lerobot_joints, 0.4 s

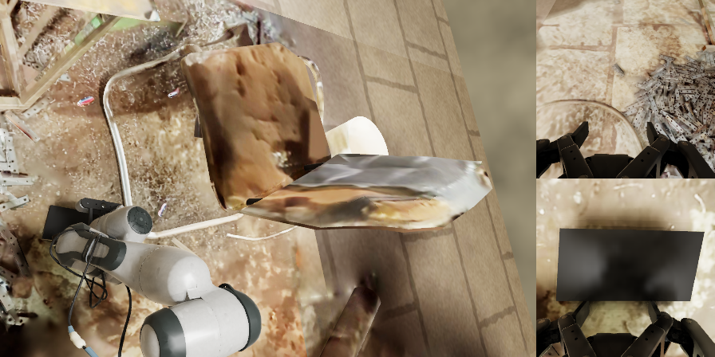R joints 16 22 -22 -145 31 164 -17, 430 -510 2, 0 0 -100, -31 -95 0, 89. L joints 8 -64 3 -162 -1 127 10, 349 475 404, 49 2 -87, 1 -100 -2, 89. Camera 324 166 1376, 10 -74 -67, -26 -67 70
{"right_j1.pos": 15.7, "right_j2.pos": 22.2, "right_j3.pos": -21.7, "right_j4.pos": -145.4, "right_j5.pos": 30.7, "right_j6.pos": 163.9, "right_j7.pos": -17.0, "right_grip.pos": 100, "left_j1.pos": 7.6, "left_j2.pos": -64.0, "left_j3.pos": 3.0, "left_j4.pos": -162.2, "left_j5.pos": -1.2, "left_j6.pos": 126.9, "left_j7.pos": 9.6, "left_grip.pos": 100}

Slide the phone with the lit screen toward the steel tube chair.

{"right_j1.pos": 19.0, "right_j2.pos": 27.2, "right_j3.pos": -25.1, "right_j4.pos": -137.0, "right_j5.pos": 32.7, "right_j6.pos": 158.6, "right_j7.pos": -1.4, "right_grip.pos": 100, "left_j1.pos": 7.6, "left_j2.pos": -64.0, "left_j3.pos": 3.0, "left_j4.pos": -162.2, "left_j5.pos": -1.2, "left_j6.pos": 126.9, "left_j7.pos": 9.6, "left_grip.pos": 100}
